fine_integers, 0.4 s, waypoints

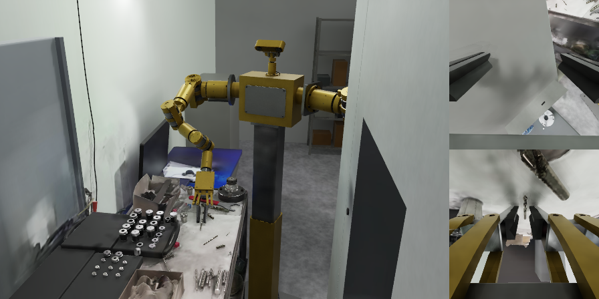R 698 2 17, 74 34 -57, -42 91 -1, 16. L 201 544 423, 76 -2 -64, -37 -84 -40, 91. Camera 1944 778 865, -83 -44 -34, -47 88 0
69783,222,1734,-4749,21404,2372,1634,20117,54364,42277,-25506,7750,-11976,9100

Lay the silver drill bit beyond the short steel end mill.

69457,257,2197,-4753,21449,2457,2004,20118,54351,42292,-25496,7758,-11975,9100
